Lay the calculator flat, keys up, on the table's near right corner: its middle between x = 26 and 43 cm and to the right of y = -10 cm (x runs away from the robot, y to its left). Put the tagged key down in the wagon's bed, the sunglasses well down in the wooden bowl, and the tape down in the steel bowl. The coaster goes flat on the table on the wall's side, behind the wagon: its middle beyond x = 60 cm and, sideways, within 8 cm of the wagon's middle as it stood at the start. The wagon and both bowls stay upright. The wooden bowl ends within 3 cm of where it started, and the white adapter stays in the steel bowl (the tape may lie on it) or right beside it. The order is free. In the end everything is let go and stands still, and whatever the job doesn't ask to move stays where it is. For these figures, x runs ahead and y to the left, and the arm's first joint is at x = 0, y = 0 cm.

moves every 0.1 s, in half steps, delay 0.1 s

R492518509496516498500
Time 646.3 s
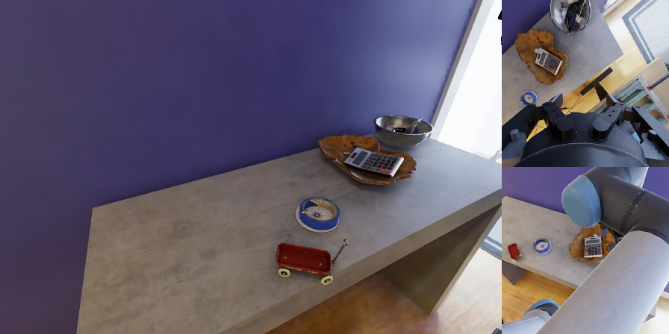C531 R645519387502600499598498481085

R483536519493532495500
R467570535483560491491
R454596548476582486491
R444618558471600482486
R436632565468612481486
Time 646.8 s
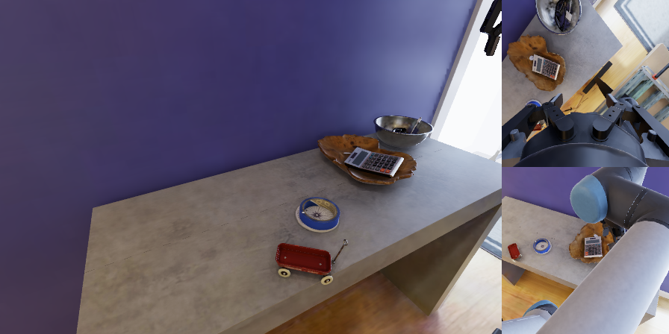C531 R642526391504600493592494461082

R433640569467618480487
R429644569466620478489
R429646569465622479487
R427646570465622479488
R427646570465624479487
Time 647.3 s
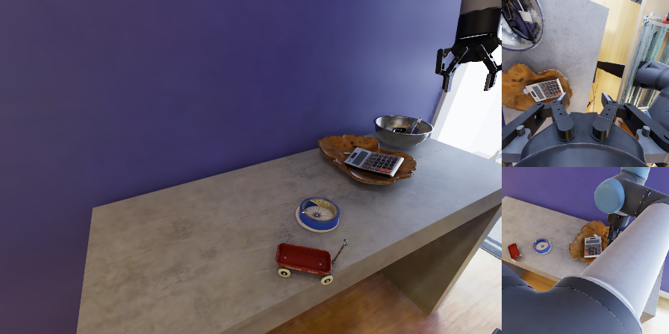C531 R633544401504597475557478421067

R427646570465624479489
R428646572465624479487
R427646573465624479489
R428644574465622479487
R428644574463622480488
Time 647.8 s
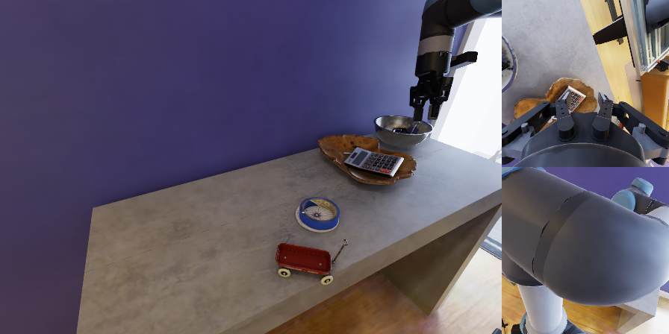C531 R622566411492591459497459409054

R434630566467610482490
R442618559470600485491
R460584542480570489500
R474556527486546492500
R487532514493526495500
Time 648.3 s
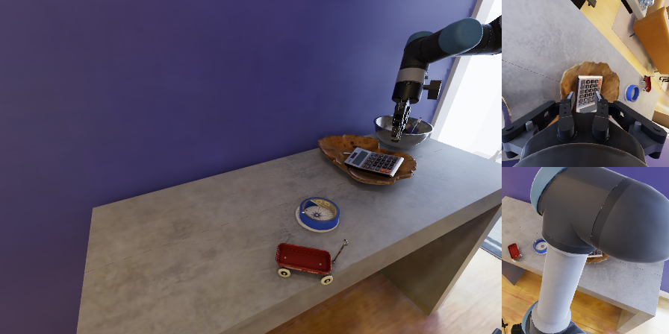C531 R611586422474585454443448436040

R494516506496512498500
R497508502497506499500
R500504500
hold
hold
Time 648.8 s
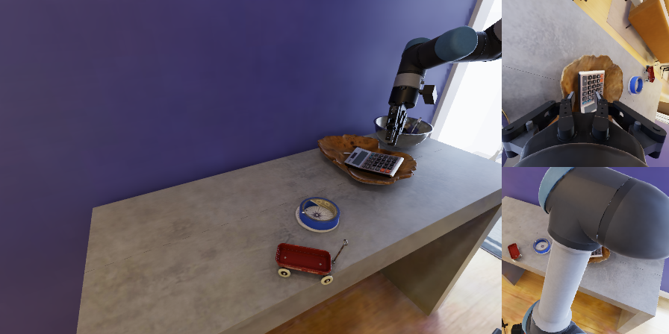C531 R610589423471584454437448442039

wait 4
R492516491
R485530483
R481546476
R477556469
R481550472
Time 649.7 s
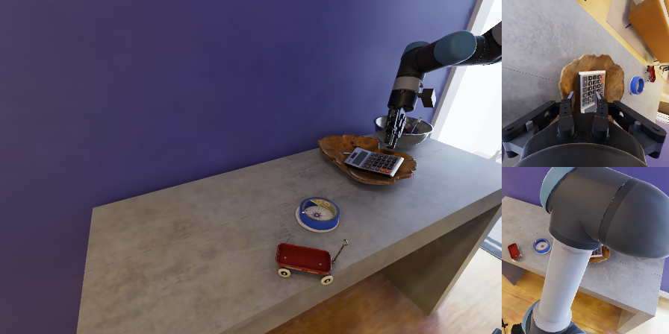C531 R610591423471584454437447443039

R483542475
R489530481
R491522484
R493516488
R494512490
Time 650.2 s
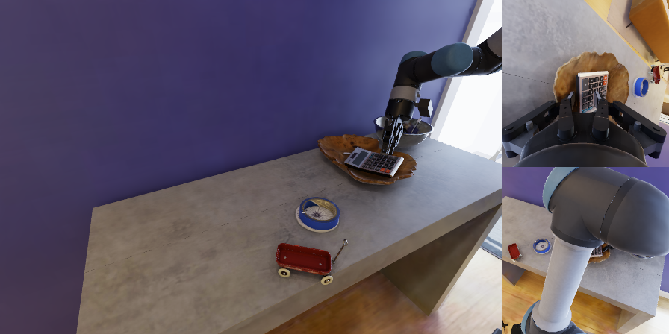C531 R607597419471584454437447443039

R493510492
R496508493
R496508493
R497506495
R497504495
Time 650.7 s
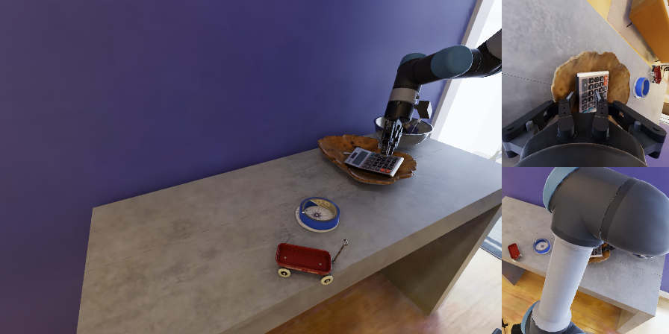C531 R607598419471584454437447442039

R497504495
R497504495
R497504495
R497504495
R497504495
R497504495
R497504495
R500504496
R500502496
R500502496
R500502496
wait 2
R497502495497502502500
R494500494495502503500
R494496494486504512500
R497490495479504519500
R499486498473506525500
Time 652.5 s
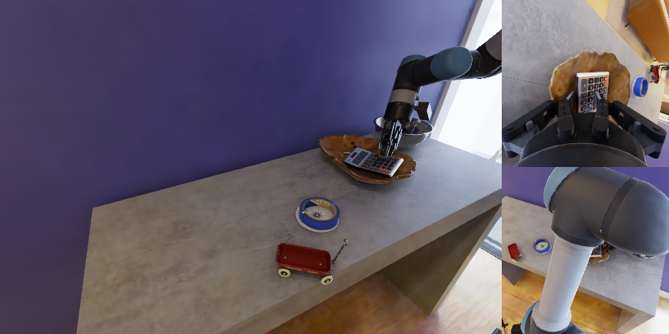C531 R606599417469582453438445444039

R501482502469506530500
R502482503469506530500
R503484505469506530500
R503486505476504523479
R502490503484502516479
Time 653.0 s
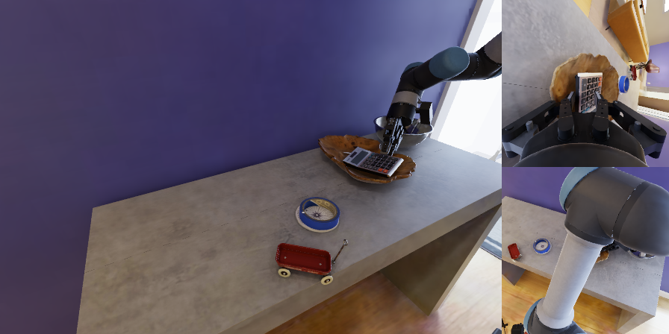C531 R606597417458570443445430455039

R500494504492502509461
R500496504496502505461
R500486504498502504473
R500474504498500504482
R504454502496500505483
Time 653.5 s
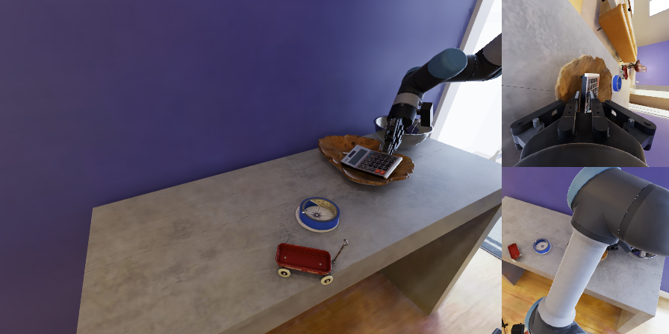C531 R606596417453563439449424460017

R506436503495500507483
R515416503493502508483
R524402502492502509490
R530400504492502509490
R534402503492502509490
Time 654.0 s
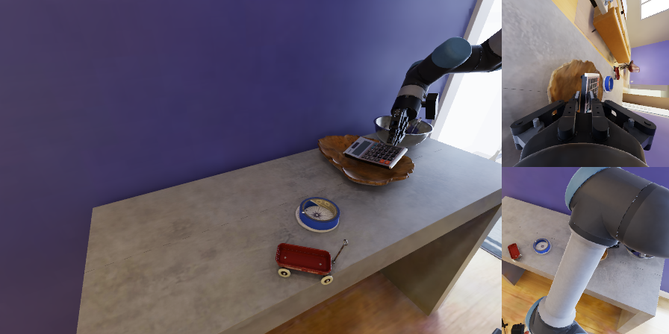C531 R607587417450559436452420464017

R527426503495502507490
R518448503
R511468503
R506480503
R503486505
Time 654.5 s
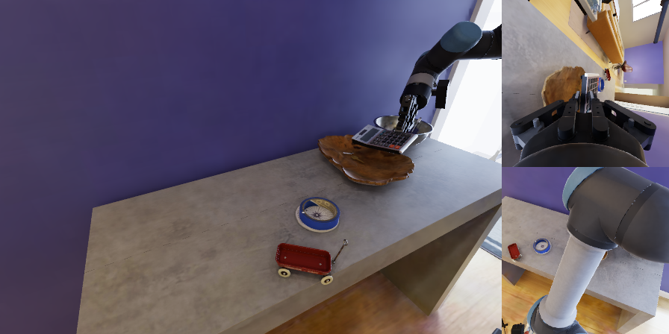C531 R611577416448554434454417468017

R502490503
R500494504
hold
hold
hold
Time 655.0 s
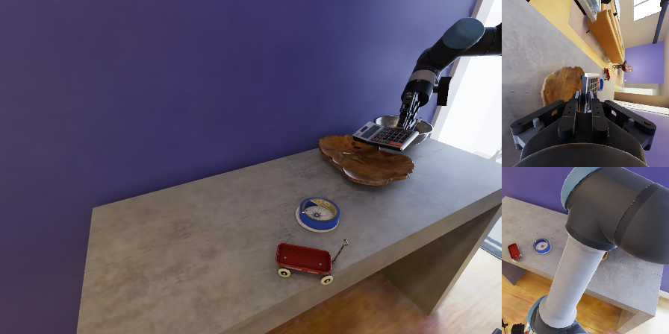C531 R611575417447555435455417467017

R499504498
R499504498
R499504498
R499504498
R501504497
R501504497
R501502497
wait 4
R522502499503502501490
R545504497504506502490
R585506495508512502490
R616508493511518503490
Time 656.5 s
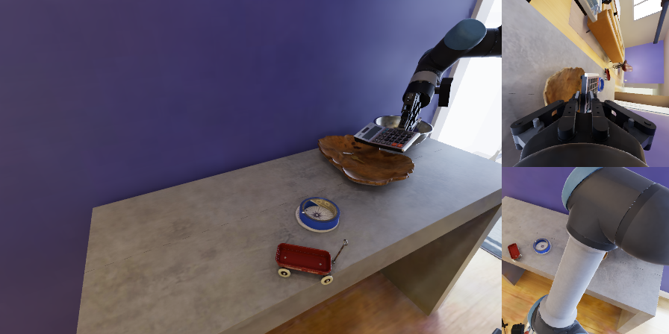C531 R613576417447555436454417467017

R646508492514522504490
R663510491516524504490
R675512491516526504490
R681514492517524506490
R685518497513522506490
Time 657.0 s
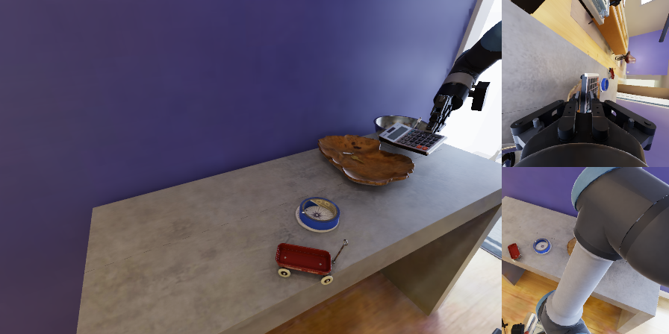C531 R635578415439557445452418468017

R685520499511520507490
R685526504508516507490
R685528508507514508490
R685534513503510510490
R685538515501506509490
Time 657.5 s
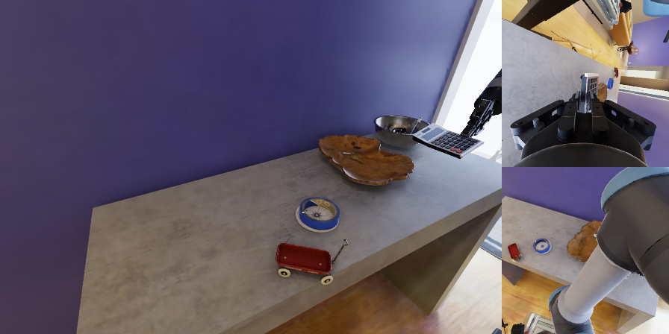C531 R662582415432557454452418468017

R680542520499502510490
R676544520499502510490
R650550519498500508490
R626556517499500505490
R591564514
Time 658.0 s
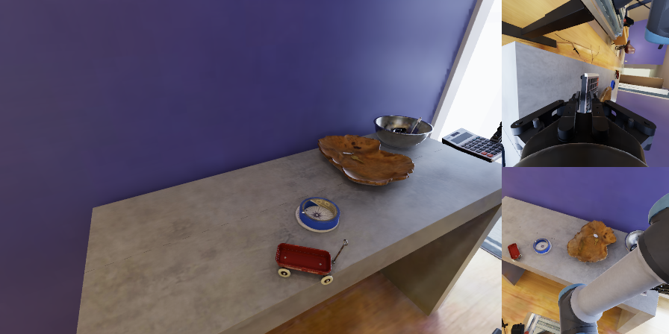C531 R688588418428554455456416470017

R564572511
R540574509
R526574508
R516556507
R510538506
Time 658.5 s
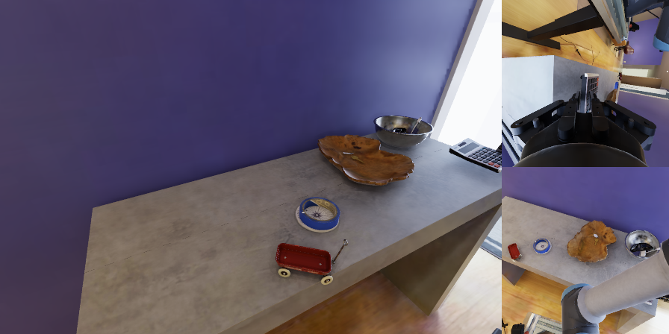C531 R697599419428552455457415470017

R507522505501500502514
R506512503501500502505
R503506501507500489513
R497502499514502476513
R494500497517502465510
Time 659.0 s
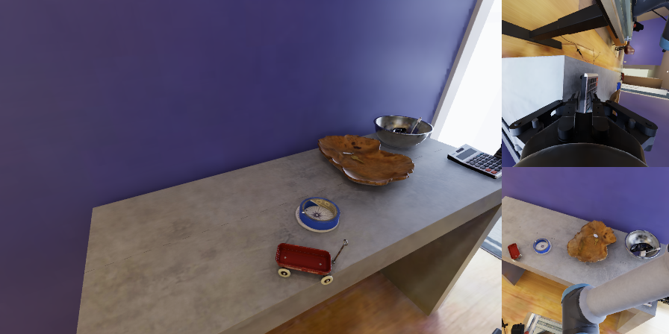C531 R698603420428553455456415470022

R491498496520502458506
R491496496517502462500
R491494496514502469500
R492492498510500478500
R494492497506500487500
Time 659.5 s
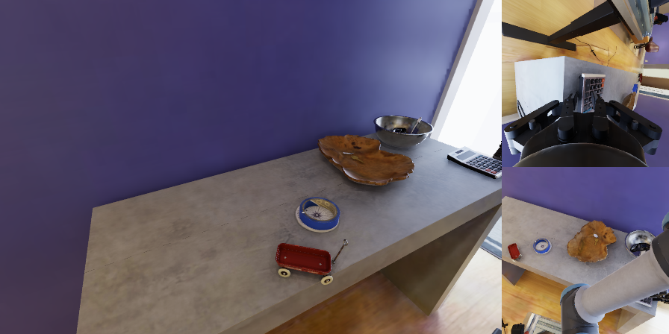C531 R697604419439569461442428463030

R495492499505500493500
R495492499
R495492499
R496492498
R497494499
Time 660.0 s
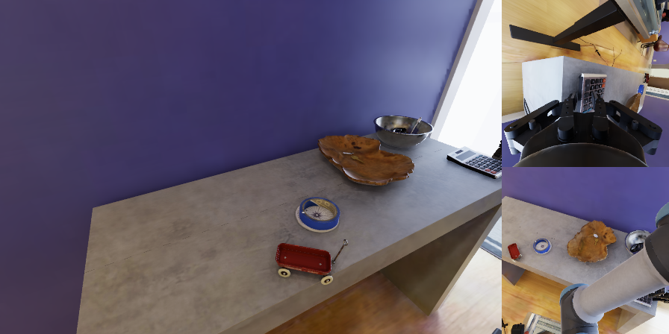C531 R697604419442573463439431461030

hold
hold
hold
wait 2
R519496510
R539492519499502498500
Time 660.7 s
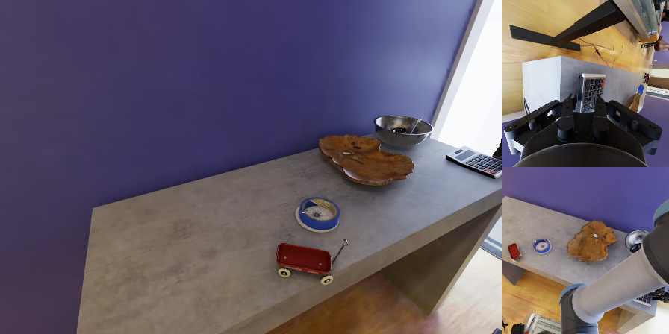C531 R696603419442573463438431461030

R541450523498516489500
R540412525499530478500
R492388546498550464509
R444374567500566452509
R393388590499576447513
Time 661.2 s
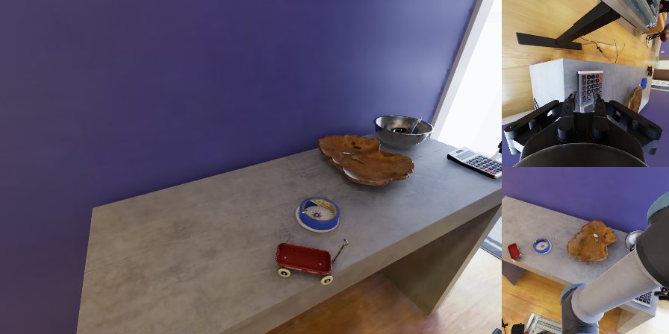C531 R700594423445577469429436469030

R356402607500580444513
R332430621501582442511
R320452628501584442509
R315480635501582442511
R312500639502582443510
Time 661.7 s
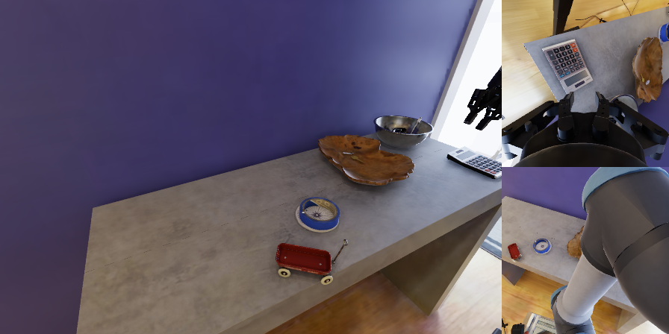C531 R680581439462591487408462504045

R314518642504582442511
R315532644504582442510
R332536632502574448508
R345536620502568452507
R388528586503548466500
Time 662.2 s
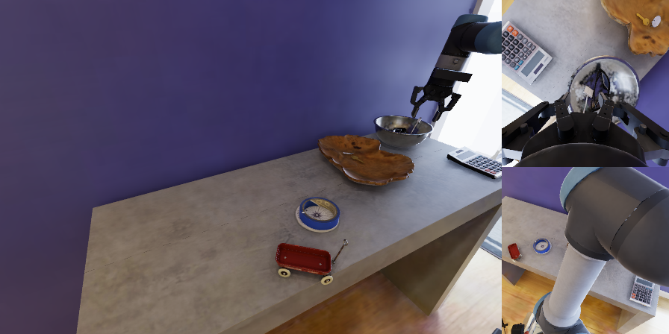C531 R655583458486599497409488539056

R426520557503532477500
R460514530502516487500
R481508516501508495500
R492506507
R498504504
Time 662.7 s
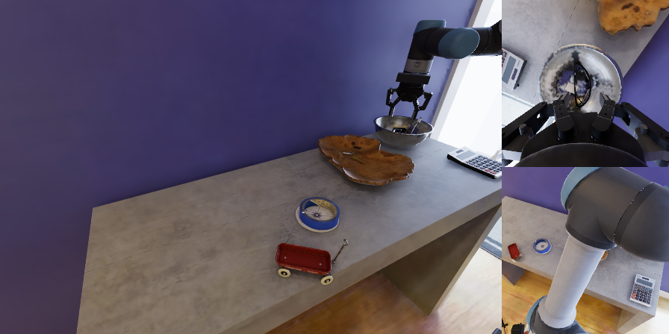C531 R642586469500600500418500557059

R499504503
hold
hold
hold
hold
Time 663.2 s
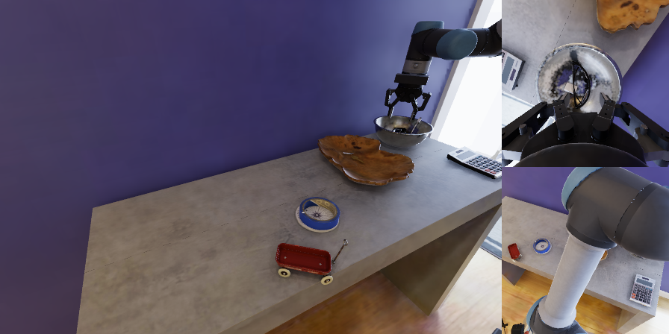C531 R641587469500600500418500557059

hold
R502524487
R505548476500498500500
R505574476
R506594478
R504590486
R503580489
R503556494
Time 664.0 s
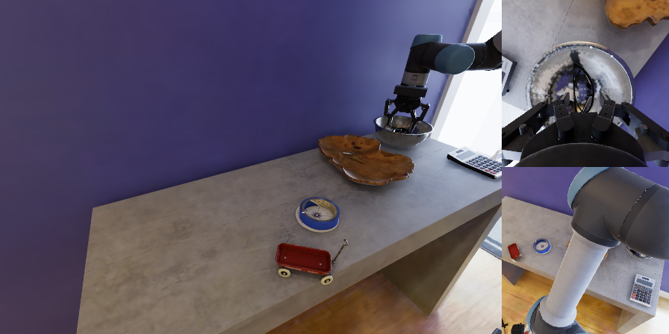C531 R642597467500600500418500557059

R501536495
R502522496498498501460
R501512497498498501460
R501508497498500501460
R501504497
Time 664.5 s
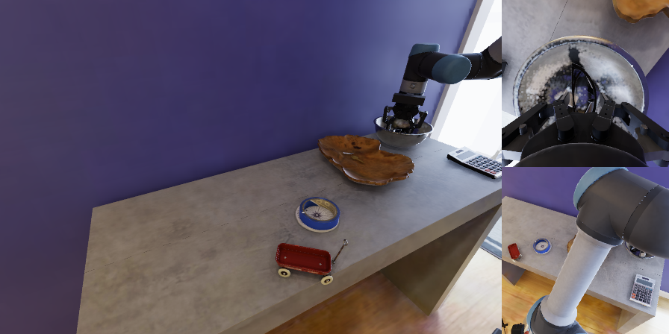C531 R642602466500600500417500556054

R501502497500500500460
R501498497500500500460
R501498497500500500460
hold
hold
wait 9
